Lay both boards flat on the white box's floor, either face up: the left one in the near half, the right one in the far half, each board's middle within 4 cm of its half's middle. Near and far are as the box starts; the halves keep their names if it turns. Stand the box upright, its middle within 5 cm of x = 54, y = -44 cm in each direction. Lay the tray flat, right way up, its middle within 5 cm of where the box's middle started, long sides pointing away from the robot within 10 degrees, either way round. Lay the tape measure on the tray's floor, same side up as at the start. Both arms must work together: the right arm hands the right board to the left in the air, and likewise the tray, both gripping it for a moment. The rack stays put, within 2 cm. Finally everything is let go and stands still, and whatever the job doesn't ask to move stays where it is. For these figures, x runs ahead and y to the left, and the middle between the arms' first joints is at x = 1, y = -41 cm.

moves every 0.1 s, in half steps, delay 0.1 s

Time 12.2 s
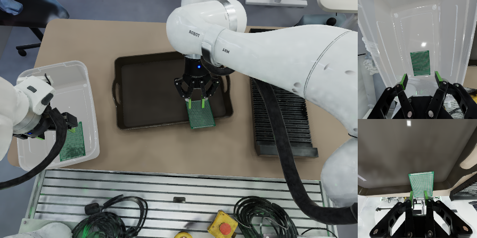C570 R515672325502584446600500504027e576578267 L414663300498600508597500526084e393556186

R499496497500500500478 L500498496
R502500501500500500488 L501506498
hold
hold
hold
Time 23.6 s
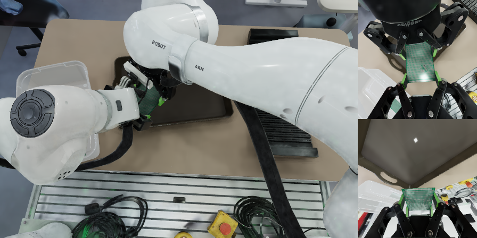C570 R479657325479592467584500445079e570572257 L473654313525589538584500445080e392550204

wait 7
R498500499500500500514
hold
hold
hold
R507506505
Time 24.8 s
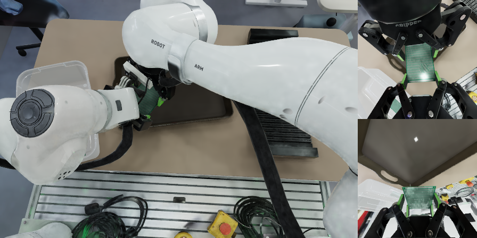C570 R478656324478592467584500445084e570572257 L473654313525589538584500446080e392550204

R507506505
R503504503
hold
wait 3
R506476507
R511454515
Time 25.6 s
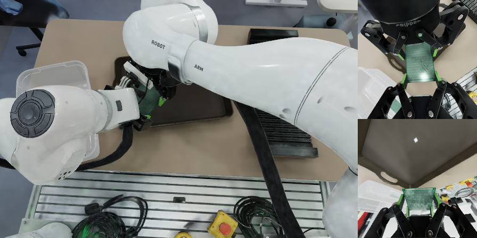C570 R479656325479592468584500445084e570571257 L473654313525589538584500445080e392550204

R532448503503490499500 L480500511
R549464486506480496500 L462498523
R558486466509474495500 L445494533498498499490
R558490462510472496500 L442492529498496499490
R558496462510470496500 L439492526498492499490
